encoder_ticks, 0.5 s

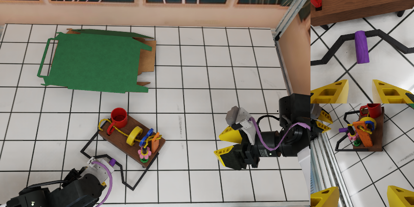R joints -7 65 61 -80 -51 -62, 193 -205 227, 18 76 -63, 86 -43 -29, 50. L joints -65 53 26 -31 -20 -14, 145 123 81, 51 -31 -80, -67 -73 -15, 26. Camera 1 -4 859, 44 -5 -90, -3 -100 5
1972,2792,2740,1134,1462,1339,50,1307,2649,2342,1692,1826,1885,26

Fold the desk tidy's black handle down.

1972,2792,2740,1134,1462,1339,50,1320,2610,2293,1773,1839,1803,26
